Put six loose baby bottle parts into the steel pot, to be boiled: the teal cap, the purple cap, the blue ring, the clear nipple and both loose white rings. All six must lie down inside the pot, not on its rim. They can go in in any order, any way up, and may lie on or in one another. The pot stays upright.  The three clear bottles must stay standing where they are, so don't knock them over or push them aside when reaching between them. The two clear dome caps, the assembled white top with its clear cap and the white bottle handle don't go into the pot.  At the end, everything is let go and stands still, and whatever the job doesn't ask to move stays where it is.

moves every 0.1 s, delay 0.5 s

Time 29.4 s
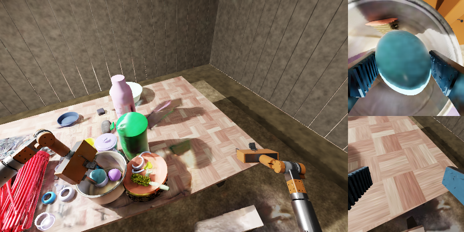C543 R602692386501567574600497501089e606654254 L420687345541591489476500403059e357628280 E500543

L504521497
L503515498
L502512499
L502508500500500500518
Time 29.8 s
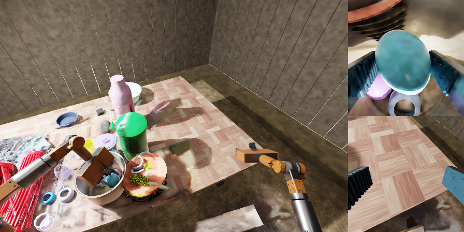C543 R601692386501567574600497501089e606654254 L426707349541590487470500405059e368632286 E500543

L501506499500500500518
L501504499500500500510
hold
hold
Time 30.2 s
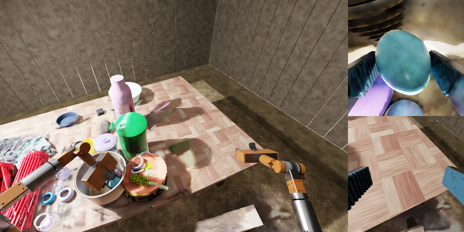C543 R601692386501567574600497501089e606654254 L428715348541590487470500405059e372635286 E500543

hold
hold
L497490501
L495480501
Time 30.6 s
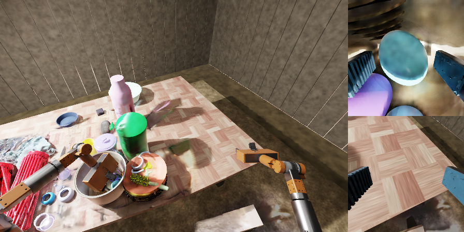C543 R601692386501567574600497501089e606654254 L428716348541590487470500405076e372635286 E500543

L491462503
L488447505
L482441505502498502500
L476441503502496503500
L462452498502493506500
L451461494503489510500
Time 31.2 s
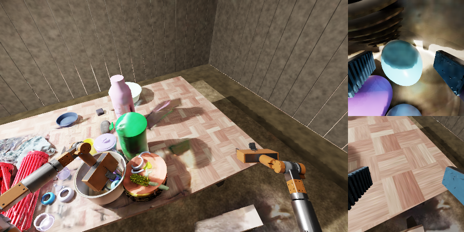C543 R601692386501567574600497501089e606654254 L428708347541590485469499405076e369633286 E500543

L442477490502486513500
L436491487502484515500
L435504486501482517500
L436512486499481517500
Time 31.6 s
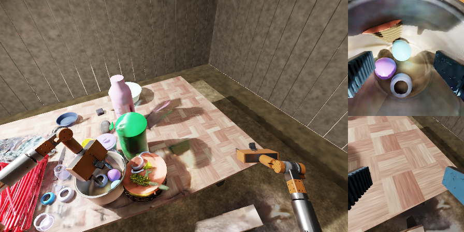C543 R602692386501567574600497501089e605654254 L417683349538592490475500403076e358626284 E500543

L439520486497482516500
L441526487497482516500
L444532488497484514500
L447537488496486512500
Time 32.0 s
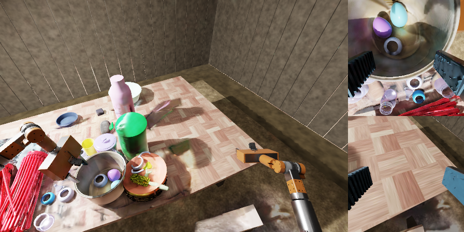C543 R601692387501567574600497501089e605654254 L390677345517599501501501400076e346621276 E500543

L455540490496490508500
L463542492497494505500
L476535493498497503500
L488526496
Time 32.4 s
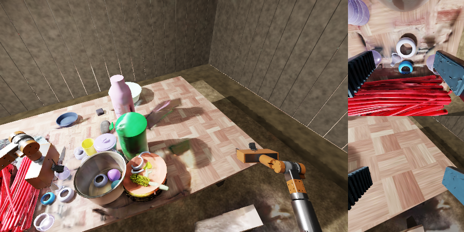C543 R601692386501567574600497501089e605654254 L364689340493600498527500404076e342620269 E500543

L494517498
L497511498
L499505499
hold
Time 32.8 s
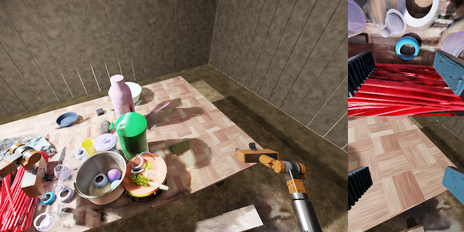C543 R601692386501567574600497501089e605654254 L346705337483598493539500408076e342622266 E500543

hold
hold
L500508497501497500500
L500516495501494500500
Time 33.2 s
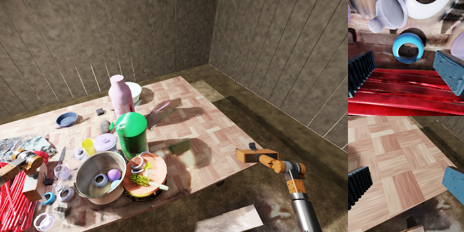C543 R601692386501567574600497501089e605654254 L344710337483598493538500408076e343623266 E500543

L500518495500496500500
L499516497
L499513498
L499510498
L499507499500499500467
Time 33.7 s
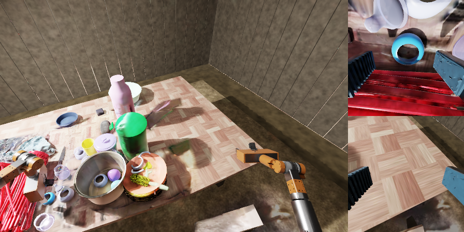C543 R601692386501567574600497501089e605654254 L344713335483598493542501409076e344624265 E500543

L499505499500499500467
L500502500500500500477
L500500500500500500489
L500500500500500500490
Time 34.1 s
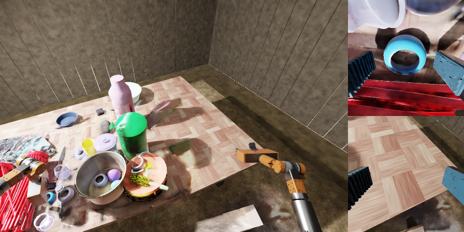C543 R601692386501567574600497501089e605654254 L343719335484598493543501410076e346626265 E500543

L500500500500500500490
L500492499
L501484499
L506469499
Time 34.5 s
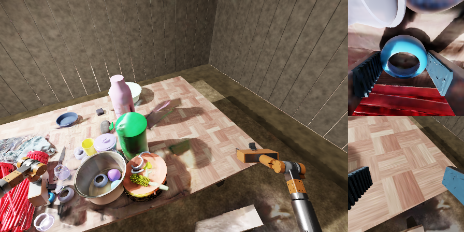C543 R601692386501567574600497501089e605654254 L343720335484598493544501410053e346627264 E500543

L510457499
L521451503500499500490
L530447505499497501490
L539451509499491503490
L545456510498485504490
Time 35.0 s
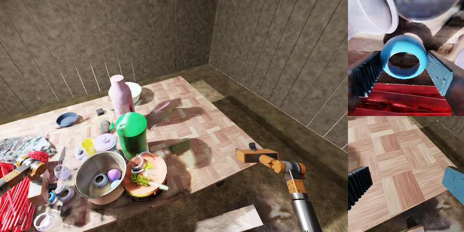C543 R601692386501567574600497501089e605654255 L346713334484598493543500410053e345626264 E500543

L552462513497481504490
L555466514496477505490
L560475514495476505490
L563482515494475505490
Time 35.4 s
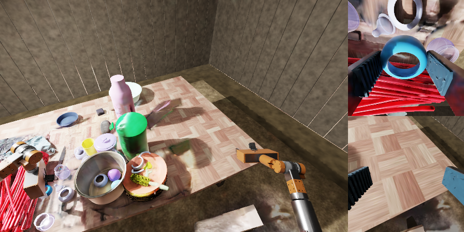C543 R601692387501567574600497501089e605654255 L356691334481598489552500414053e346624270 E500543

L565494514493477503490
L566505513494479502490
L554524507495484502490
L544541503496489500490
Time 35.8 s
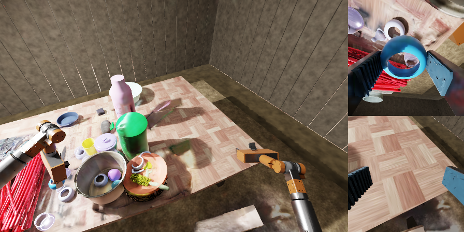C543 R601692386501567574600497501089e606654254 L379677338479595475578500437053e364628287 E500543

L523552497498494500490
L507559492
L500551490
L498540492
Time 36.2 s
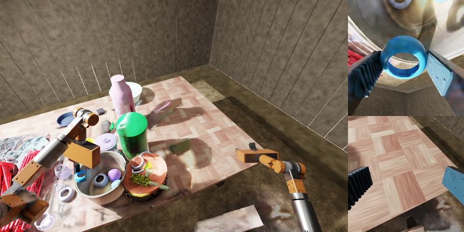C543 R602692386501567574600497501089e606654254 L407680343486591461594500465053e387631300 E500543

L499530494
L499522495
L499515497
L499510498
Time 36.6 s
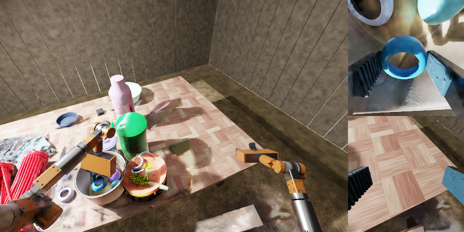C543 R602692386501567574600497501089e606654254 L411703340487590458596500471053e395634298 E500543

L500508499499500500519
L500506499499500500519
L500503500500500500511
hold
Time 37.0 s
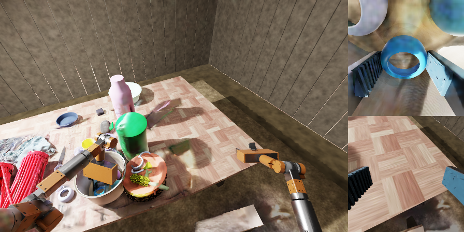C543 R602692386501567574600497501089e606654254 L410713340487590459596500471053e396636296 E500543

hold
hold
L501491502
L501481504
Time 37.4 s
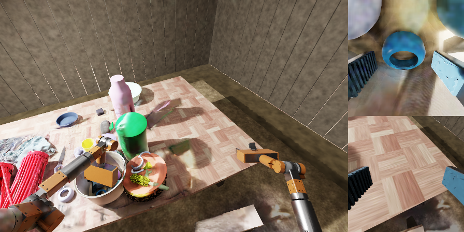C543 R602692386501567574600497501089e606654254 L410717338487590457596500471071e397636296 E500543

L502465508
L503452512
L503445514
L503441514501499500500
L491447507504491499500
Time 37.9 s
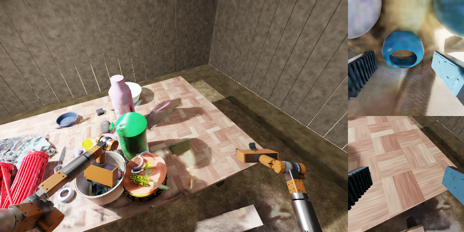C543 R602692386501567574600497501089e606654254 L411713339487590458595500470071e397635297 E500543

L478455500506484499500
L458473496508474500500
L445488496511466500500
L442501496512461502485
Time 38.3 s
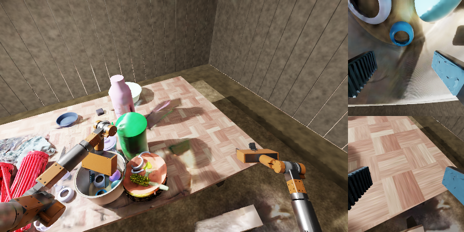C543 R602692386501567574600497501089e606654254 L413690344487589457595500470071e395633300 E500543

L444509498512459503485
L444515499511459505480
L445519502510459507485
L447525503508462508494
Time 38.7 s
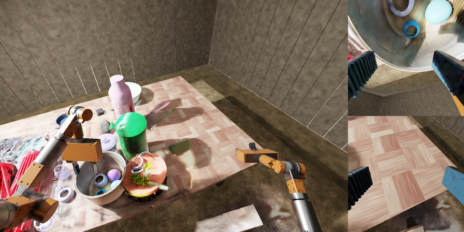C543 R601692386501567574600497501089e606654254 L397676344503595468600500508071e388634295 E500543

L448530504506465509500
L456535503503474507500
L466538503502483504500
L479530501501491502500
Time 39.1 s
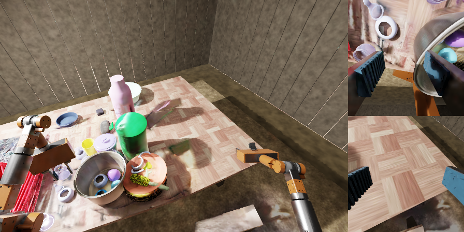C543 R601692386501567574600497501089e606654254 L372681345509599490575500567045e380639283 E500543

L490523499
L496516499
L499509500
L500504500
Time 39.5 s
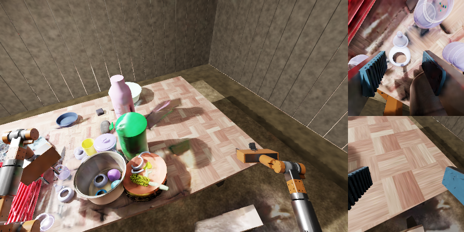C543 R602692386501567574600497501089e606654254 L353696348500600500541500591045e380642278 E500543

hold
hold
hold
L497507501500505500500
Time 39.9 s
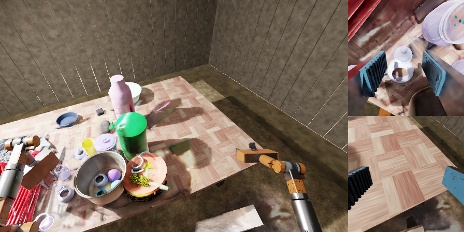C543 R602692386501567574600497501089e606654254 L349703348500600500538500592045e379642277 E500543

L494514502500511500500
L495517500500509500500
L497517500500505500500
L499513500
L499510499
L500507499500500500460
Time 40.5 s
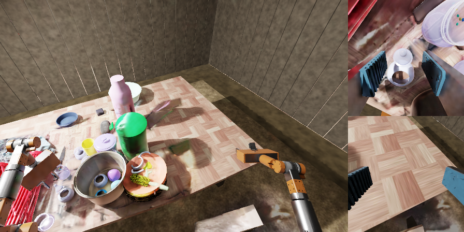C543 R602692386501567574600497501089e606654254 L348706349500600501546499589045e378642276 E500543

L500505500500500500460
L500503500500500500466
L500501500500500500478
L500500500500500500489
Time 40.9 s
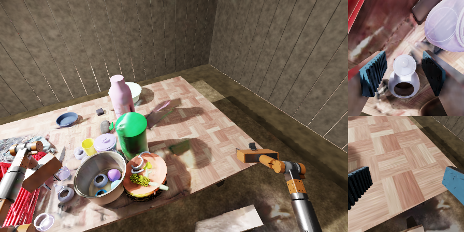C543 R602692386501567574600497501089e606654254 L348712349500600501550499587045e377642276 E500543

L500500500500500500489
L500500500500500500489
L501491500
L501483500
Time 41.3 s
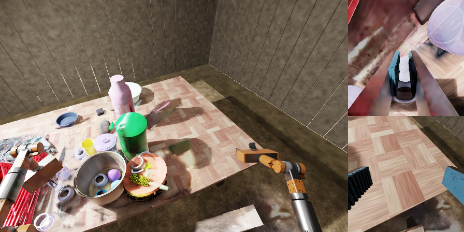C543 R602692386501567574600497501089e606654254 L347714349500600501550499587011e377642275 E500543

L507467502
L514453503500501501490
L524447507502503503490
L531445508503505503490
L540450508503506503490
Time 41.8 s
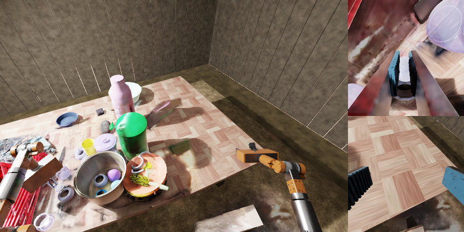C543 R602692386501567574600497501089e606654254 L348711348500600500551500586011e377642276 E500543

L545453508504506504490
L553461508504508505490
L557468509504508505490
L562484507504508504490
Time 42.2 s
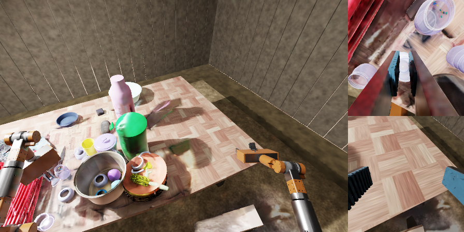C543 R602692386501567574600497501089e606654254 L357688349497600501554501584011e381642278 E500543

L565498506504508504490
L559521503504508504490
L553539502504507503490
L539553497502505502490
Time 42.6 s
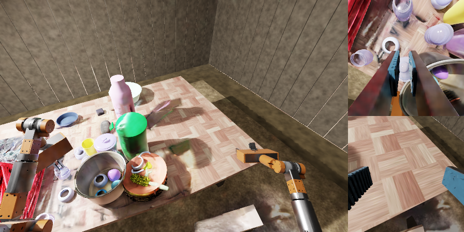C543 R602692386501567574600497501089e606654254 L379671352489599507562501578011e391643282 E500543

L527561498501505502490
L514556497500503502490
L505547498
L501536499
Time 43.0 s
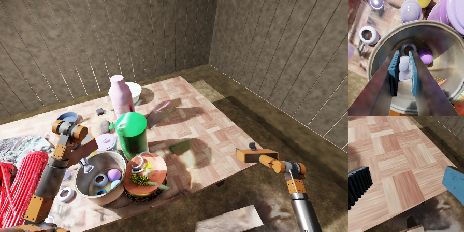C543 R602692386501567574600497501089e606654254 L404677355484597516570500571011e403647278 E500543

L499526499
L498517500
L499513499
L499509500500500500516
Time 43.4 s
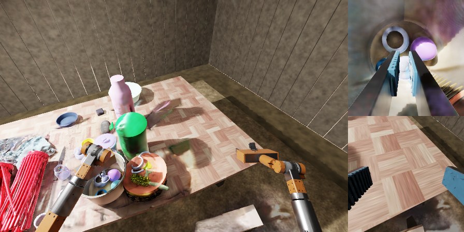C543 R602692386501567574600497501089e606654254 L412700355484597519574499567011e408652269 E500543

L500507500499500500516
L500503500500500500510
hold
hold
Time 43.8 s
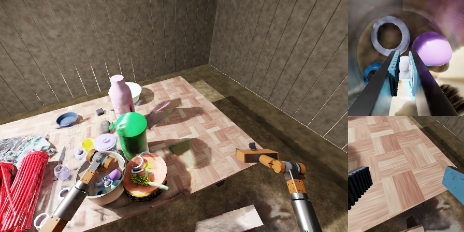C543 R602692386501567574600497501089e606654254 L412709355484597519574500567011e408652266 E500543

hold
hold
L500489499
L500478498
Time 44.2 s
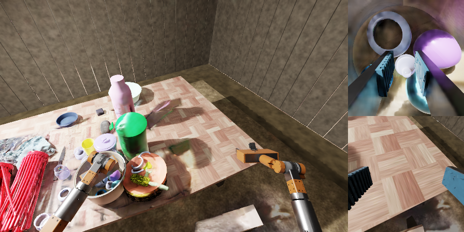C543 R602692386501567574600497501089e606654254 L412711355484597518574500567026e408653266 E500543

L493461498500494500500
L486446496500489500500
L476442497501480500516
L468444494501473500516
L460451490502470500540
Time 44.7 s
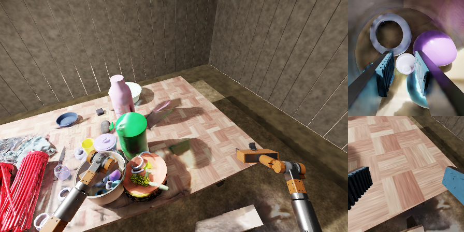C543 R602692386501567574600497501089e606654254 L412707354484597518574500567026e408652267 E500543

L453459486502468501540
L451485480501473501535
L452507478501478500523
L460534479499486500511
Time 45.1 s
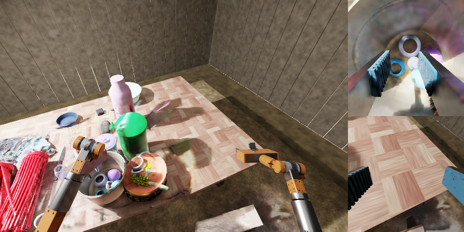C543 R602692386501567574600497501089e606654254 L400683351478597511551501586042e410650273 E500543

L468553485499493500500
L476559488499497500500
L481559494
L487545496
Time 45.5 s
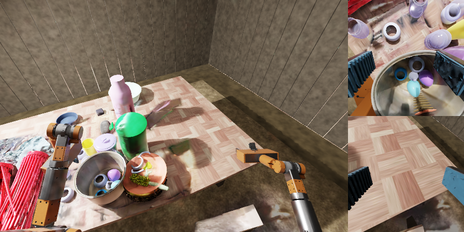C543 R602692386501567574600497501089e606654254 L380674343475597504511499599087e409648276 E500543

L492530497
L495519498
L497511499
L499505499
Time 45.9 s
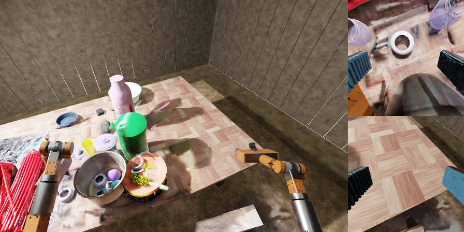C543 R602692386501567574600497501089e606654254 L369699340475597502505499600087e406652267 E500543

hold
hold
hold
L497509499
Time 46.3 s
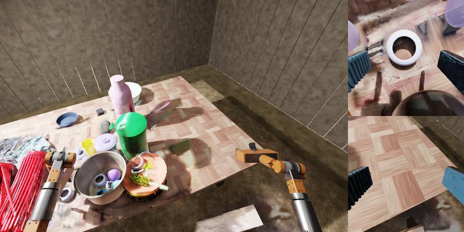C543 R602692386501567574600497501089e606654254 L367708339474597501505500600087e404653264 E500543

L493518498
L493520498
L495519499
L496514499
L497510499
L498507500501500500466
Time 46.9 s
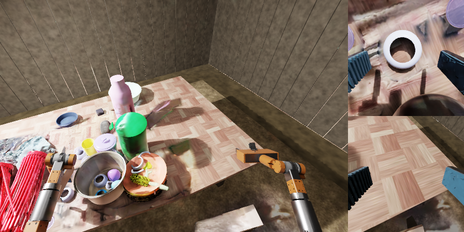C543 R602692386501567574600497501089e606654254 L365712339474597502505500600087e404653263 E500543

L499505500500500500466
L499503499500500500476
L500501500500500500487
L500501500500500500488
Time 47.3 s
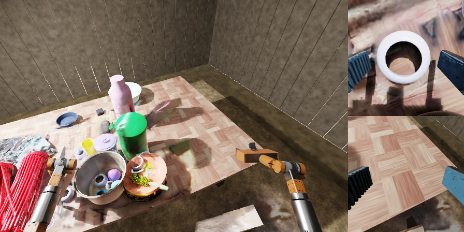C543 R602692386501567574600497501089e606654254 L363719339474597501505500600087e402653262 E500543

L500500500500500500488
hold
hold
L500492500
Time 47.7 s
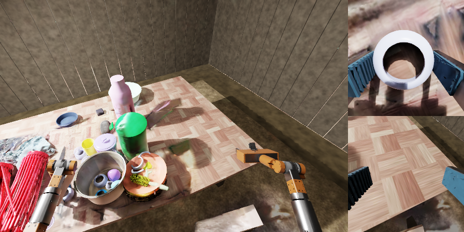C543 R602692386501567574600497501089e606654254 L363720339474597502505499600066e402653262 E500543

L500483500
L500466501
L500452501
L501443503
L503437504
L517441512501502501490
L531447519501504502490
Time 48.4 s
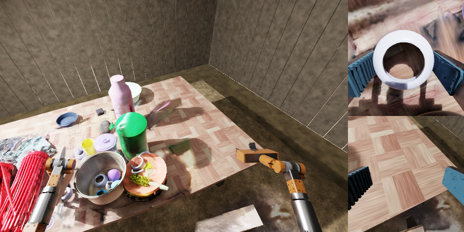C543 R602692386501567574600497501089e606654254 L363713338475597500505501600066e402652263 E500543

L544457523501510503490
L550465525501516504490
L557480523500519504490
L560490522501520505490
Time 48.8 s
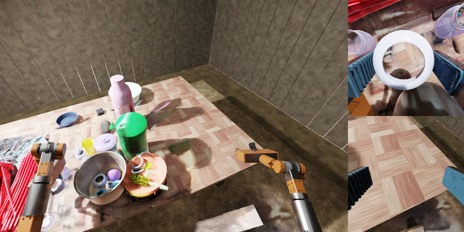C543 R601692387501567574600497501089e606654254 L364687339473596501505501600066e404650271 E500543

L554513518501517505490
L545533514501513504490
L524550506500507502490
L505561503499503501490
